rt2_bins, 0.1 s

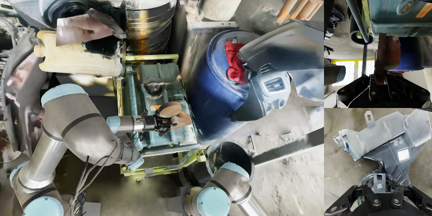R -237 -687 112, 7 2 -100, -33 94 0, 76. L 374 -195 860, 15 -96 -25, 99 14 6, 27. Camera 12 -9 1707, 46 -14 -88, -6 -99 12

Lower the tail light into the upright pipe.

0 135 127 153 134 126 128 36 128 128 128 128 128 128 255
